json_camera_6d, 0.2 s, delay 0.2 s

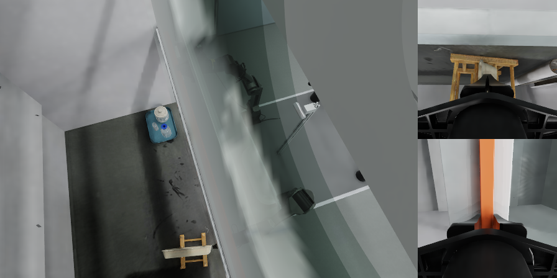R -122 -281 946, -93 20 -30, 19 -44 -88, 18. L 34 527 1143, -76 46 45, 32 87 -37, 0. Camera 1325, 0 -39 -92
{"right": {"position": [-0.122, -0.281, 0.946], "rotation": [0.306, 0.877, -0.371, 0.190, -0.438, -0.879], "gripper": 0.018}, "left": {"position": [0.034, 0.527, 1.143], "rotation": [0.565, 0.138, 0.814, 0.315, 0.875, -0.368], "gripper": 0.000}}

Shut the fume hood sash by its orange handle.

{"right": {"position": [-0.122, -0.281, 0.946], "rotation": [0.306, 0.877, -0.370, 0.191, -0.437, -0.879], "gripper": 0.013}, "left": {"position": [0.036, 0.528, 1.142], "rotation": [0.562, 0.143, 0.815, 0.320, 0.871, -0.374], "gripper": 0.000}}
